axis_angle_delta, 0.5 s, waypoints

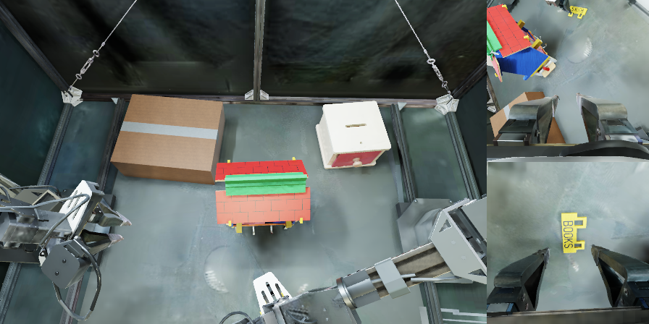R -172 -63 47, 1 -2 -100, 88 47 0, 57. L -45 247 240, 8 -56 -82, -75 51 -42, 22. Camera -154 8 792, 42 3 -91, 3 -100 -1

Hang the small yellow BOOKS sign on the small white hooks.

right position: -1.1 1.1 -0.7; rotation: 0.81 0.46 0.36 2.8; gripper: 5.7
left gripper: 2.3
